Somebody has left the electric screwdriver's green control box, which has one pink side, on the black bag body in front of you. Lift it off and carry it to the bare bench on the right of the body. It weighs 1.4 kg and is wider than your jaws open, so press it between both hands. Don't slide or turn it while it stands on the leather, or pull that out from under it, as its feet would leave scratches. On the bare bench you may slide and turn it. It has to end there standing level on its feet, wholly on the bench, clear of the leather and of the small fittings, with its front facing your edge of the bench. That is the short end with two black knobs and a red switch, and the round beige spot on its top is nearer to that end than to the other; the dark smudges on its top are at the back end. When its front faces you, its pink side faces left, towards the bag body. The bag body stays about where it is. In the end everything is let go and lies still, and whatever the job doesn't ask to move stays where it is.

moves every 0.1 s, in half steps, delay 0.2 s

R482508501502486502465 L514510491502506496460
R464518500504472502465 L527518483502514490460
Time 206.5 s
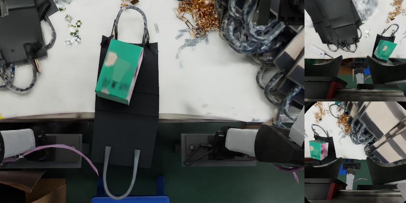C580 R576639322497588547600502503087 L425636322499589546600500501087

R434528499508450504481 L550530468505526482474
R408526496514432507500 L568528457511534475495
R394526495518420509500 L580532448513540471500
R392530495519416511500 L588534450515544469500
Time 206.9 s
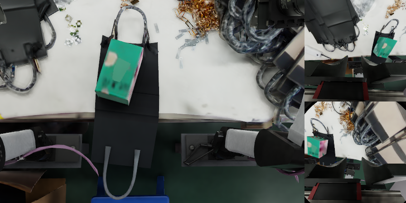C580 R570645322490589544599503516053 L428642319507590543600495495045

R392534495517414511500 L590538454512546467500
R392536493517414511500 L590540454512548465500
R392538493517412511500 L588542456512548465500
R394536493519412511500 L588542454514548465500
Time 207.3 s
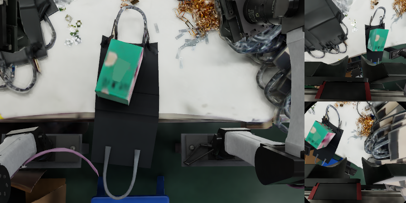C580 R554653323469586540584505554053 L439650310528586543595481477044

R396538493519412513500 L586542454514548465500
R396542493517412513500 L584542454514546465500
R396552495515412513500 L582546454514546463500
R398556495515412513500 L580546454512546463500
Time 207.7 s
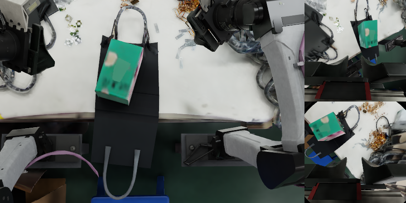C580 R539661322450582528554504584053 L451660303549579536584468456044

R400558495515412515500 L580548454512546463500
R402558495515412515500 L578548454512546463500
R412554494515418515500 L568546457512542465500
R420550494515424517500 L560540459510540465500
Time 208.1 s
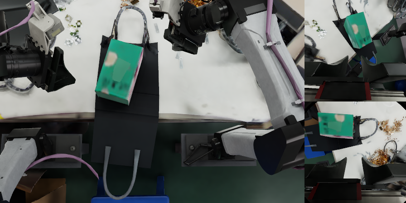C580 R523672322440580507514502599053 L462671296568569526567457439044

R436536497515438517500 L549526470511532471500
R446524499513450515500 L541516476509526476500
R462506502511466513500 L527506485507518482500
R470494503509478514500 L517498489503510486500
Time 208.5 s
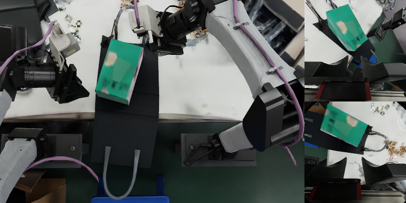C580 R513682320438578487480500598053 L469680291580559515549452427044

R478484505509488512500 L512492495506508490500
R480482505507492512500 L510492498506506492500
R480484505504494510500 L510494498506504494500
R480484505504494510500 L508494498504504494500
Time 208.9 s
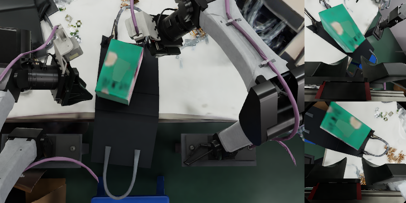C580 R512684320438577483471498596053 L471681290582555512544450425044

R482484505504496508500 L506494498502504494500
R486486507504496506500 L504494498
R492490506 L502496500
R496496504
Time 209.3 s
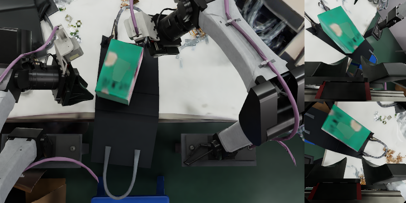C580 R510683320436575482469496595053 L472681290584553511542451424044

hold
hold
hold
hold
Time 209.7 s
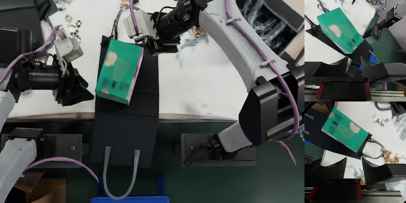C580 R509682321435574483468494595053 L472680289585552511540450423044

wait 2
R502522490496506498500 L494528494496504500500
R501544478494512496500 L485552487492508500500
R502584468486510493500 L493576480486506501500
R508608460479508489500 L503584482488500503500
R503590472486506491500 L512568493492498502500
R501576472486506491500 L514552495490496502500
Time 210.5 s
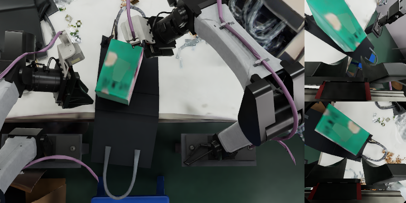C580 R506689321434574484469493595053 L471689288585553506539446425044

R497542476492506492500 L514532503492496502500
R495522482496506494500 L514520507496494504500
R493512480496504496500 L515506513502496502500
R493506478496504498500 L515498517506496502500
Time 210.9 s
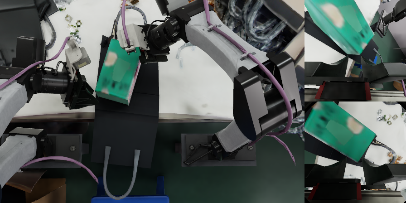C580 R503697320434573483469494595053 L473696289585552506538447424044

R492502468490500502500 L509488520510498500500
R492498458486498507500 L503482520512498499500
R479490443479492515500 L503476526516500497500
R466484426473488521500 L506468534520500495500
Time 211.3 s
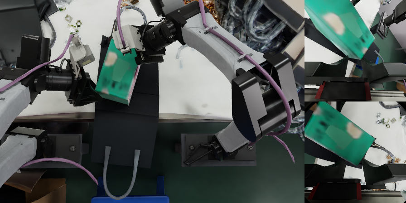C580 R501696319434573484469493595053 L476696291585552507537449423044

R458478418469486526500 L508464538524502495500
R451474408465484530500 L510458540526502493500
R453474408467484530500 L508462534522502495500
R454476410467484528500 L505466530518500495500
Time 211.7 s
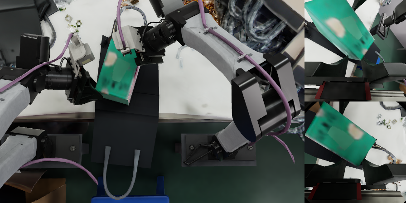C580 R501696318433572482468494595053 L476695292586550509537451421044

R456476410467484528500 L505466530518500495500
R456476410467484528500 L507466530518500495500
R454476410467484528500 L507466530518500495500
R456476410467484528500 L507466530518500495500
R456476410467484528500 L505466530518500495500
R454476410467484528500 L505466530518500495500
R449474406465482530500 L512462537522502493500
R445472405461482530500 L516456545526504493500
R437448407466480538500 L520434549531506486500
R430422413470478545500 L522412551539508482500
R424382414477476553500 L528382549543510476500
R416342414481474561500 L532352544545512472500
R418326414483474561500 L528346543541510474500
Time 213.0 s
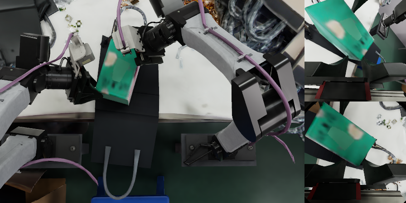C580 R500696318433572482469495595053 L476694292586550509535453419044

R420318418485474559500 L524342543539508474500
R424346414479474555500 L522370541529508477500
R426376411472474551500 L522398535521506479500
R428392409472474551500 L520416537521506481500
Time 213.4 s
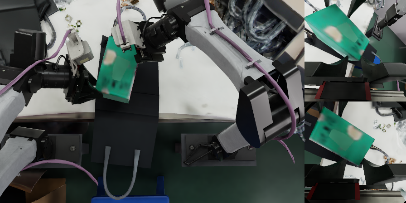C580 R500688318432571482469494595055 L478684291588547508532455417044

R428398411472474551500 L518424539521504483500
R426400413474476551500 L518424543523504483500
R426400415474476551500 L516424543525504483500
R426400415474476551500 L516424543527502483500
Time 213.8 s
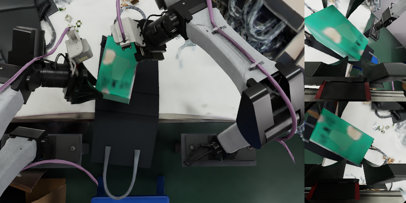C580 R500686317431570481469495595055 L478682291589546506530452417044

R426400415474476551500 L516424543527502483500
R426400415474476551500 L516424543527502483500
R426400415474476551500 L516424543527502483500
R427414407470476551500 L516438541523502485500
R429428401466476550500 L516452537521502485500
R431442399464476550500 L516464539521502485500
R431454399462476550500 L516474539519502485500
R433458393460476548500 L516478535519502485500
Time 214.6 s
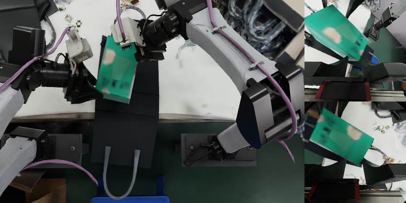C580 R500686318431570482469494595055 L478682291589546506530452417044

R431458391460474548500 L516476535519502485500
R435468391458476542500 L512478537519500487500
R441480393458476538500 L508482538520498491500
R451494400459480528500 L504490534518498497500
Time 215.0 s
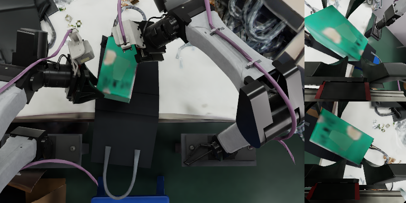C580 R500690318431570483470493595055 L478687292589546506530453417044

R460506412465484522500 L500496532516496501500
R471504441477488515500 L499492522514498499500
R484512465484492509500 L499492514512498497500
R498520492492492502500 L492508498506498500500
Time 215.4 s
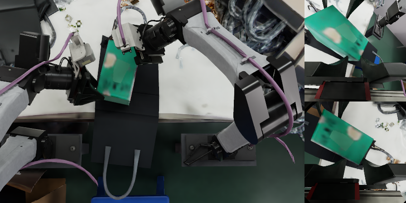C580 R500693317431570481469495595055 L478690291588547506531452418044

R511528515500492498500 L487522485498498502500
R515536519502490494500 L485542481492496506500
R513536519504486494500 L487554483486494509500
R511518515504490498500 L492540498494494508500
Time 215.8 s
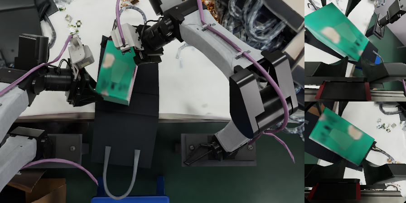C580 R499696318432570478465496594053 L477692290588547506531452418044

R510504510506496500500 L494522510502494506500
R510496508 L497508512506494504500
R510496506 L496506506502496504500
R510496506 L496506502
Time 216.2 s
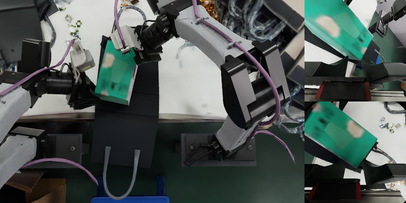C580 R499699319434571474460496592053 L476697289587549506533452419044

R510496506 L496506502
R510496506 L496504502
R510496506 L496504502
R510496504 L498504502
R508496504
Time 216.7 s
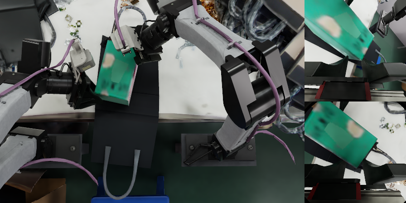C580 R499699319434571474460496591053 L476697289587549507534452419044

R506496500
R504496500
R504496498
R504500498
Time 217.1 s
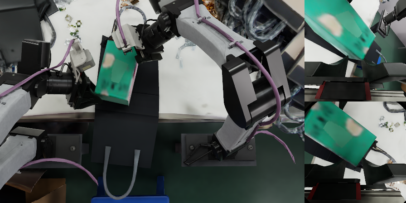C580 R499699320434571475461495592053 L476698290586550508535452420044

R504502496
R504504496
R502504496
R502504496
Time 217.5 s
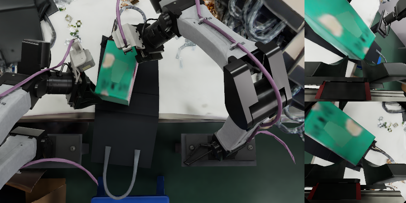C580 R500698320434571476461494592053 L476698290586550508535452420044

R502504496
R502504496
R502502496
hold
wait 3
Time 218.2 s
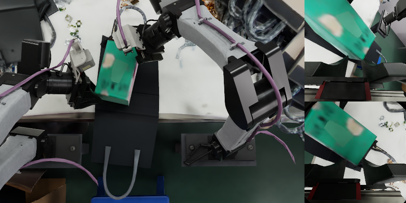C580 R500699320434571476461495592053 L476698290586550508535452420044

R489492483500502500500 L506502510496502500500
R478486463500506500500 L513506517494504500500
R472490457492502504500 L511494525502502500500
R468498454480496509500 L508474538516500497500
R461500440469490516500 L506460548526500497500
R452494422463486520500 L507454556528500497500
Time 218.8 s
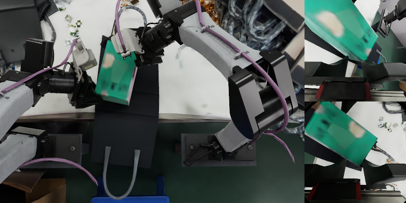C580 R500697318434572479463492593053 L477700290586551506535451420044

R444488409459484526500 L507450562532500496500
R437484395453480530500 L509442568536500494500
R437484395453480530500 L509442568534500494500
R437484397455480530500 L509444566532500494500
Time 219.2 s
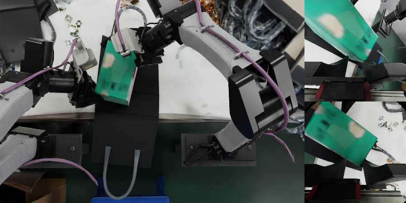C580 R500697318434572480464493593054 L477699291586551507535453419044

R437484399455480530500 L509444566532500494495
R439484399455480530500 L509444566532500494495
R439484399457478530500 L509444568532500494500
R437484399457478530500 L509444568532500494500
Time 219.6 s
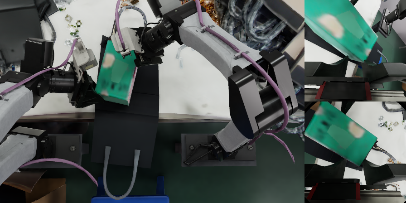C580 R500697318434572479465494593054 L477699290586551507535453419042

R439484399457478530500 L509444568532500494500
R439484399457478530500 L509444570532500494500
R437484399457478530495 L509444568532500494500
R433482401456478532495 L509446566532500494500
R431480403456478532495 L509446564532500494500
R429480403456478532492 L509446562530502495500
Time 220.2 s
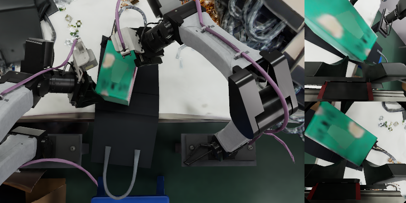C580 R500697318433572480465494593053 L477699290586551507535453419041

R429478403456478532495 L511446560530502493500
R429478403456478532493 L511446560530502493500
R429478401456478532495 L511446560530500493500
R429478401458478532495 L511446560530500493500
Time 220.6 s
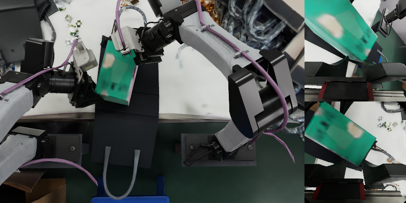C580 R499697318433571479465494593048 L477699290586551507535453419041

R429480401456478532500 L511448560530500493500
R429480401456478532506 L511448560530502493500
R429478401458478532500 L511448560530502493500
R429478401458478532500 L511446560528500493500
R429480401456478532500 L511446560528500493500
R431480401456478532500 L511448560528502493500
R429466403460478534500 L513436565532502490495
R429454407464478538500 L517426569535502488495
R425430408468476544500 L522402575543504482494
R421406408472474549500 L526378579549504478500
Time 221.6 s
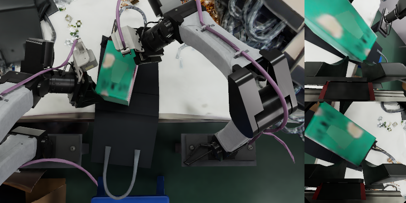C580 R499697318433571479465494594048 L477699290586551507534453419039

R419384408474472551500 L528362577549506476500
R415366408479472553500 L527350571547506476500
R412356412479470555500 L525344567543506476500
R406350414477470555500 L525342561541506478500
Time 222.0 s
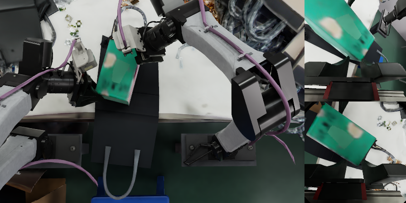C580 R501696318433571480466495594047 L477697290586550509534456417035

R402366413471470557500 L523368553529506481500
R406388420471474553500 L517422519507508484500
R431424437474480539500 L508480496490506492500
R445446447477484529500 L504488500492502496500
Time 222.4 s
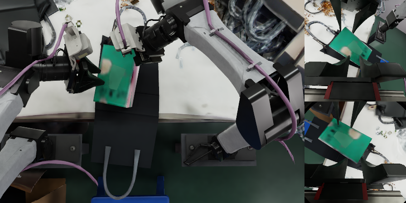C580 R497684313429566475462494592045 L479678298590542515530469410034

R452452452479486527500 L504484506
R452454454481486525500 L502484508
R452456452481486525500 L502484508
R452456454481486525500 L502484508
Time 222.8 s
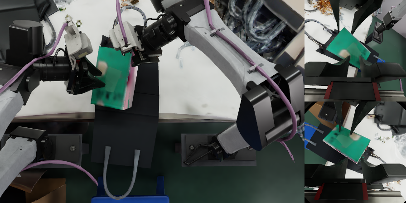C580 R495682312427562472461495592045 L480678297590541513529464411034

R454456454481486525500 L502486508
R454456454481486525500 L502490506
R454456454481486525500 L500494502
R454456454481486525500
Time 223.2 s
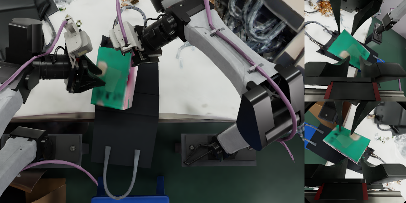C580 R495682312427562472461495592045 L480677297590541512528464411034

R454456454481486523500
R454456454481486523500
R454456454481486523500
R454458454481486523500
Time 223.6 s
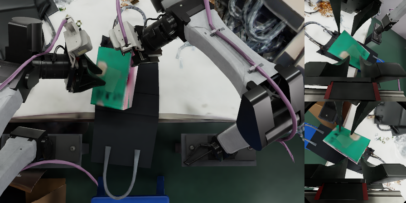C580 R495682311426562472461495592045 L480676298591540512528464411034

R454458456481486523500
R463480474485486517500 L498500496502500502505
R472502491488486511500 L496500490504502506505
R480514501488486507500 L491500484509502512507
R488524507488486503500 L487500485517502515500
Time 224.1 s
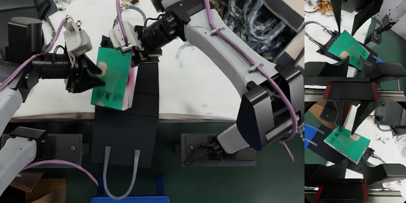C580 R495681311427562471460496592045 L480677297591541511528462412037

R490524500486486501500 L487502487521502517506
R484518497486486503500 L485508487521504519500
R471506487486488509500 L487514487521504521506
R463496480485490513500 L487518489521504523500
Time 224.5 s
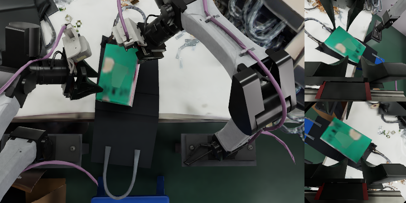C580 R500688316433567469459501591045 L478676294588545512530466411044

R480504491490492502514 L487522489519504523500
R498520506494494492505 L485530487517502523500
R515528521499494486500 L485536487515502523500
R530532537503496482495 L483544485513502523500
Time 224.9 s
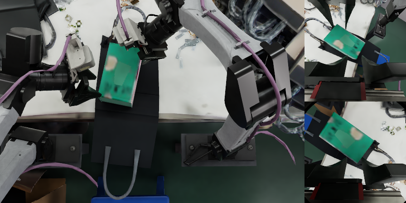C580 R501691316436569467457504590053 L477677291585551515530476408049

R527520527503498484500 L483552483509500524500
R517500523504500492500 L485552485507500522500
R503492518 L487542489505500516500
R495492518 L490534492501500512500
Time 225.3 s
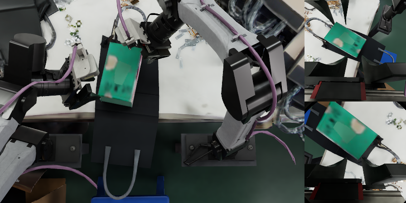C580 R506693317442574465456508589051 L476679290580557518531486406049

R495496516 L492530494500500510500
R495496514 L494528492500500508500
R495498514 L494526492500500506500
R495498514 L494526492500500506500
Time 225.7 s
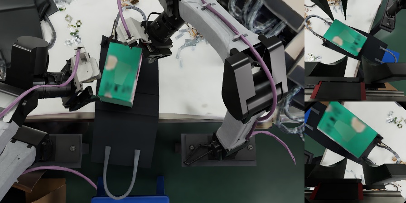C580 R506693318443574465456508589051 L476680290578559519532488406049

R495500512 L496520494
R496504506 L498512498
R498506502 L498504500
R500508500
